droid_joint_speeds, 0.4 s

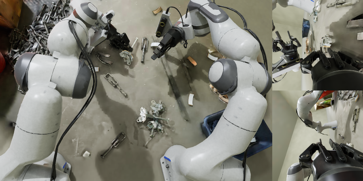R joints -16 56 11 -81 50 52 139, 472 -153 210, -70 70 17, -25 -1 -97, 38. L joints -16 61 4 -72 -64 91 36, 563 -63 40, -50 -77 -40, 6 43 -90, 31. Camera 120 109 1047, 22 -20 -96, -4 -98 19

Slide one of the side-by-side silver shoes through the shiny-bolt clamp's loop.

[0.00, 0.00, 0.00, 0.00, 0.00, 0.00, 0.00, 0.57, 0.00, 0.00, 0.00, 0.01, 0.01, 0.00, -0.01, 1.00]
